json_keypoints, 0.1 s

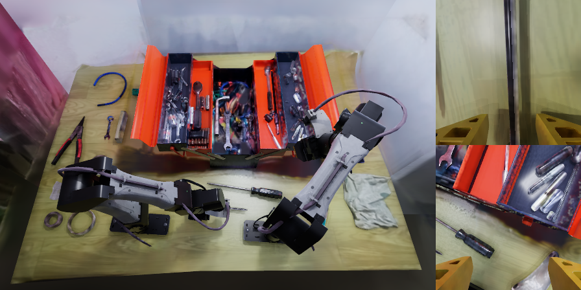R 205 -296 267, 42 21 -88, 43 -90 -1, 57. L 77 5 21, 27 -25 -93, -96 6 -29, 35. Camera -182 -37 913, 50 2 -87, 6 -100 2
{"right": {"points": [154.7, -321.3, 372.2, 188.8, -260.8, 267.1, 221.9, -330.4, 266.0]}, "left": {"points": [45.2, 34.0, 132.6, 50.9, 6.2, 12.8, 103.7, 3.0, 28.8]}}

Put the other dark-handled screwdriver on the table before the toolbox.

{"right": {"points": [155.1, -321.6, 372.0, 188.8, -260.6, 266.8, 222.2, -330.8, 265.6]}, "left": {"points": [30.6, 25.5, 196.4, 35.8, -8.3, 78.0, 89.5, -10.0, 94.1]}}
